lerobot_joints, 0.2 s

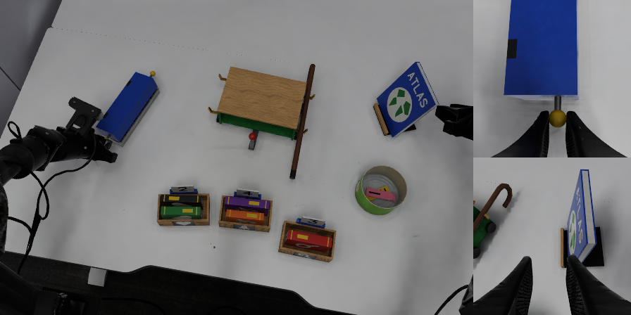R joints -24 113 -94 53 59 -65, 500 -365 217, 61 48 -63, 41 -87 -26, 23. L joints 14 102 -47 -53 19 78, 374 339 52, 48 -14 -87, -28 -96 1, 12. Camera 30 -37 944, 38 7 -92, 19 -98 0
{"right_j1.pos": -24.3, "right_j2.pos": 113.4, "right_j3.pos": -93.9, "right_j4.pos": 53.1, "right_j5.pos": 58.6, "right_j6.pos": -64.9, "right_grip.pos": 23, "left_j1.pos": 13.5, "left_j2.pos": 102.0, "left_j3.pos": -46.8, "left_j4.pos": -53.1, "left_j5.pos": 19.1, "left_j6.pos": 78.0, "left_grip.pos": 12}

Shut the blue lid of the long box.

{"right_j1.pos": -24.3, "right_j2.pos": 113.4, "right_j3.pos": -93.9, "right_j4.pos": 53.1, "right_j5.pos": 58.6, "right_j6.pos": -64.9, "right_grip.pos": 23, "left_j1.pos": 13.3, "left_j2.pos": 102.6, "left_j3.pos": -45.5, "left_j4.pos": -57.2, "left_j5.pos": 18.1, "left_j6.pos": 82.3, "left_grip.pos": 0}
